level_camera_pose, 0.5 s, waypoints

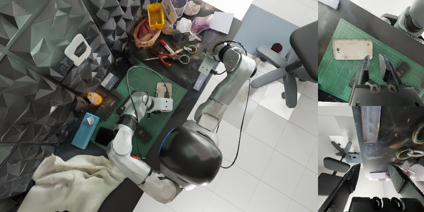R 247 845 396, 19 94 29, -85 1 52, 59. L 4 844 148, 42 91 -3, -6 -1 -100, 19. Camera 921, 0 98 19, 100 0 0
R562711349519594529415501552059 L501711287542591497494499400019

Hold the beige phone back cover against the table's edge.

done
